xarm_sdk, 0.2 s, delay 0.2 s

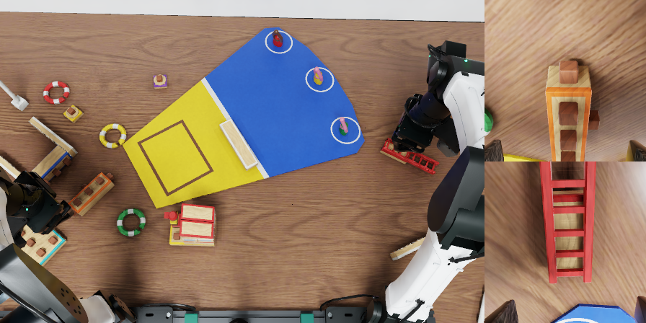R 386 -337 81, 0 1 -100, -88 47 0, 59. L 224 380 90, 19 -18 -97, 66 75 -1, 58. Camera 15 40 893, 36 -3 -93, 0 -100 3
right.set_servo_cartesian([385.8, -336.7, 81.2, 179.8, 0.8, -118.0])
right.set_gripper_position(498)
left.set_servo_cartesian([224.0, 380.2, 89.9, -179.5, 14.8, 138.9])
left.set_gripper_position(494)

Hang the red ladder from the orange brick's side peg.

right.set_servo_cartesian([385.4, -337.5, 62.8, 179.6, 0.5, -118.4])
right.set_gripper_position(503)
left.set_servo_cartesian([227.1, 379.9, 73.5, -179.5, 14.8, 138.8])
left.set_gripper_position(506)
